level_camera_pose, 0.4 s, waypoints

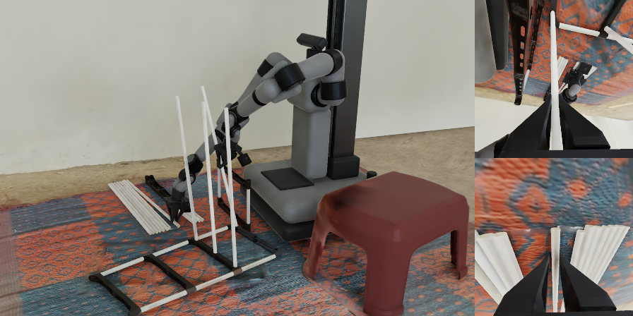R -263 951 1858, -17 98 -11, -82 -20 -54, 17. L -61 700 1837, -30 92 25, -64 0 -77, 11. Camera 966, 0 34 94, 100 0 0
R434738714483598489418480446017 L485675709470592525436500423011

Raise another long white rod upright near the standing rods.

R434737715482598489419479446000 L483675711470592524436499423000
